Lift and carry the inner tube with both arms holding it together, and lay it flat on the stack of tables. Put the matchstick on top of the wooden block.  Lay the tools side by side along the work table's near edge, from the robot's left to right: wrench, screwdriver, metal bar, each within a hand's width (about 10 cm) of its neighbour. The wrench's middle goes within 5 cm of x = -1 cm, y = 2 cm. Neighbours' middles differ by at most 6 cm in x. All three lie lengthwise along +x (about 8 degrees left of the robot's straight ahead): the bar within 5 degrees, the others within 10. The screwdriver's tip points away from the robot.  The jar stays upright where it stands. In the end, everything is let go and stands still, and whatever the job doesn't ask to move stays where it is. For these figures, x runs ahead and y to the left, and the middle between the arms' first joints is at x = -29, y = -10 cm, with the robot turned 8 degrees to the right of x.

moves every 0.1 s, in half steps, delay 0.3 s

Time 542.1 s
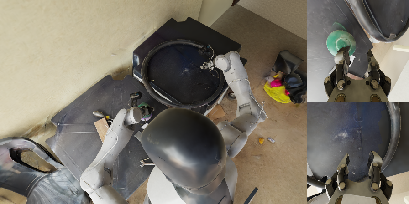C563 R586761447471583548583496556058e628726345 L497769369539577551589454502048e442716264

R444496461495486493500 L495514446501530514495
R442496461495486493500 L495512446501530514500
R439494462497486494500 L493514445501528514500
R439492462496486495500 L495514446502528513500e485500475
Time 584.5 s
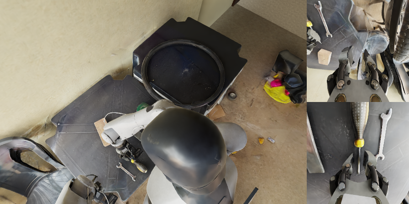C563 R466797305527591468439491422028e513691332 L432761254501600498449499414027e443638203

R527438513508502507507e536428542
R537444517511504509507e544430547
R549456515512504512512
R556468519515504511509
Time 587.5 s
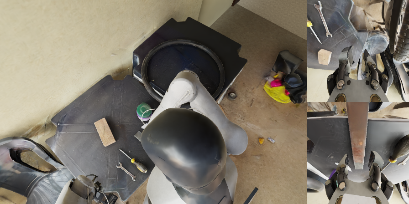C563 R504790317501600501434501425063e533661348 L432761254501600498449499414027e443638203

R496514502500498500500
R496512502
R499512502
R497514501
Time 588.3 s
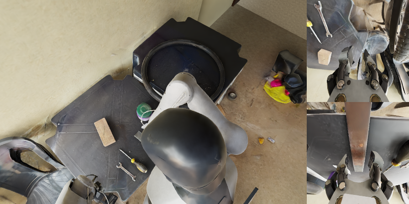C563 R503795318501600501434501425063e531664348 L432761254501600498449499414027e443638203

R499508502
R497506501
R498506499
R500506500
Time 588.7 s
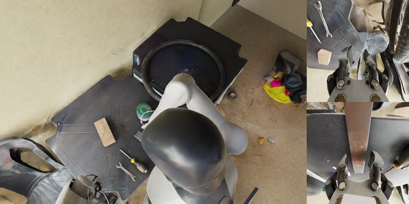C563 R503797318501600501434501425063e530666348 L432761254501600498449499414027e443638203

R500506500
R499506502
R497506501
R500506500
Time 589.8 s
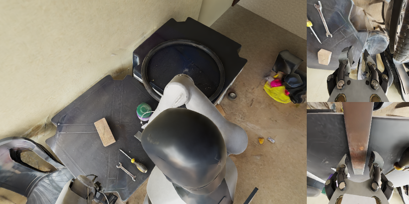C563 R503799318501600501434501425064e529667348 L432761254501600498449499414027e443638203

R499498497500500500460
R500494500499500502460
R498494499499500502460
R497496501500500500460
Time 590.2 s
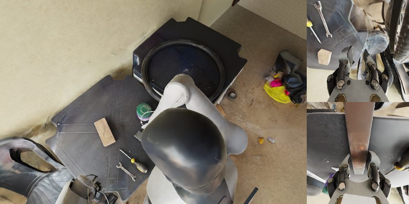C563 R503798319501600501434502424046e529667348 L432761254501600498449499414027e443638203

hold
R497490501
R497482501
R491472499
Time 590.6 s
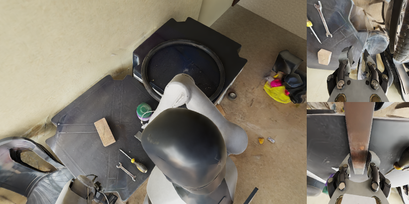C563 R504798318501600501435502424046e529666348 L432761254501600498449499414027e443638203

R487464499
R483466497
R480470498
R487482499
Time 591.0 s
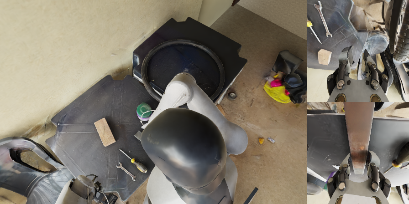C563 R503794318502600501435502424046e530664348 L432761254501600498449499414027e443638203

R490492501
R497498501
R497498501
R497498501
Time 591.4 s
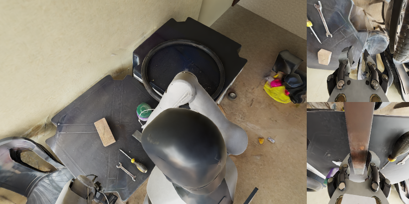C563 R501790318501600501435502424046e532661347 L432761254501600498449499414027e443638203

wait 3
R482496499
R466494494
R451496488499496502490
R451498485
R466500492
R475510492500496500490
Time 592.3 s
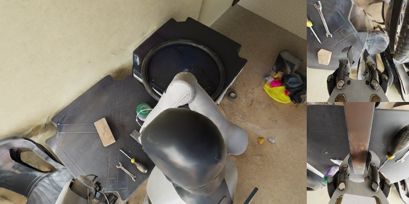C563 R496789317501600501435501424046e531661346 L432761254501600498449499414027e443638203

R479518492
R477520491
R482518494
R490516497
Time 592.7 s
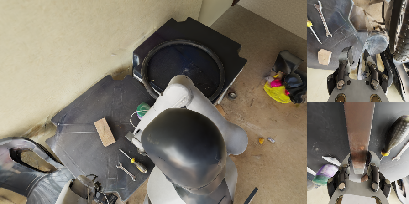C563 R489790315501600500436501423046e527663343 L432761254501600498449499414027e443638203

R497516498
R498516499
R498516499e497520510
R497516498e497522510
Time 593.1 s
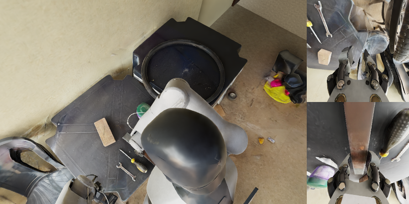C563 R486793315501600500436501423046e525666342 L432761254501600498449499414027e443638203

R498514496
R499506497499498502518
R500502500500498500518
R502502501500498500517
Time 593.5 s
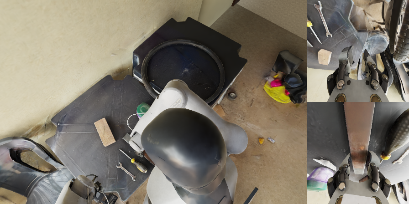C563 R486796314501600501436501423046e524669343 L432761254501600498449499414027e443638203

R502502501500498500505
R503502499
R503502499
hold
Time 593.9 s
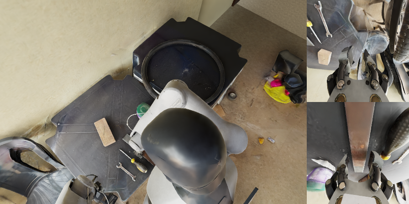C563 R485796314500600500437501422062e524670343 L432761254501600498449499414027e443638203

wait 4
R501480498
R502460501
R501440510
R504432516
R511434525
R516438532
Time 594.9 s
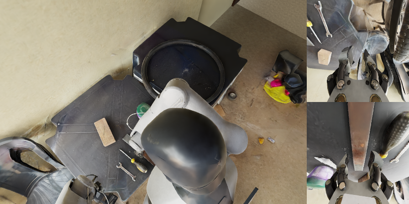C563 R486791314501600500438501422062e526666343 L432761254501600498449499414027e443638203

R522442541e547442499
R523444544e549442496
R526446547
R525446545
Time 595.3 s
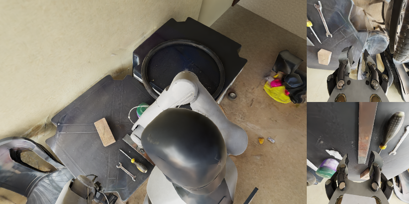C563 R490779319501600500438501422062e534656345 L432761254501600498449499414027e443638203

R525448545
R523448544503502502500
R524446542
R526446543
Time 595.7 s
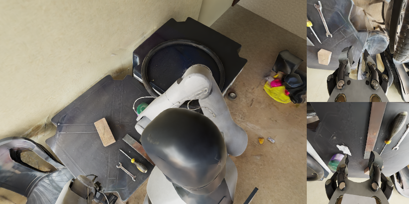C563 R496769327502600500438501421062e544647345 L432761254501600498449499414027e443638203

R522450541
R520454537
R510472522
R501488510
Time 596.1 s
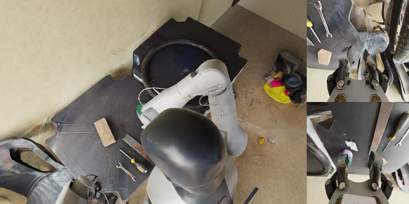C563 R501760335502600501438502422062e555640345 L432761254501600498449499414027e443638203

hold
hold
hold
hold
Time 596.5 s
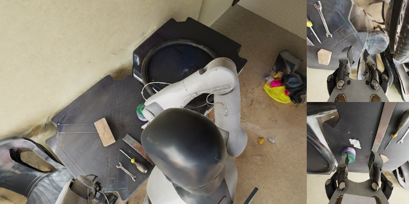C563 R503755338501600502438502422062e560637345 L432761254501600498449499414027e443638203

hold
hold
hold
hold
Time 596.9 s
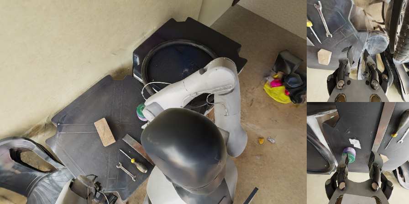C563 R503755338501600502437502422062e561637345 L432761254501600498449499414027e443638203

hold
hold
hold
hold
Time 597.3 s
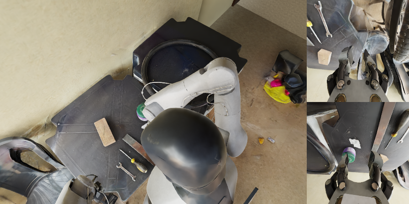C563 R503755338501600502437502422062e561637345 L432761254501600498449499414027e443638203

hold
hold
hold
hold
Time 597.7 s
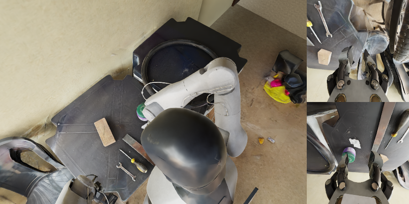C563 R503755338501600502437502422062e561637345 L432761254501600498449499414027e443638203

done
